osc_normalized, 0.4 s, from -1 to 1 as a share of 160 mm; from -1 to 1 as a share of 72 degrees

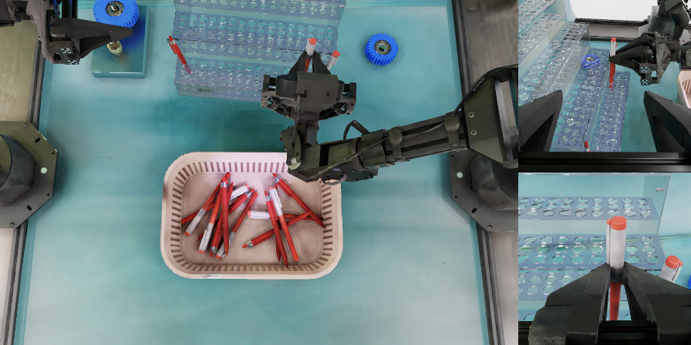R 186 -93 134, 98 -8 -19, -8 -100 1, 8. L 187 186 267, 9 -99 -14, -100 -9 1, 64. Camera -161 6 793, 21 -2 -98, 0 -100 2

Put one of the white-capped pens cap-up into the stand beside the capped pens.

[0.001, -0.002, -0.066, 0.000, 0.000, 0.000, 1.00, 0.000, 0.000, 0.000, 0.000, 0.000, 0.000, -1.00]
